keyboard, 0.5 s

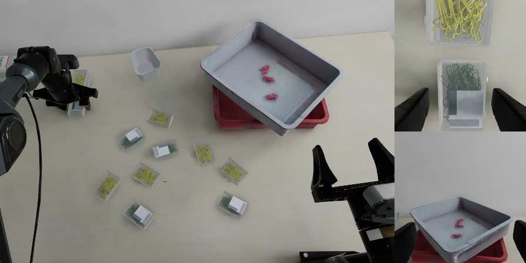R 268 462 223, -14 -3 99, 99 0 14, 100. L -346 699 479, -1 99 14, 100 0 3, 62. Camera 721, 1 87 49, 100 -1 0

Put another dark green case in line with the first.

L> d49 r19 s33 e14
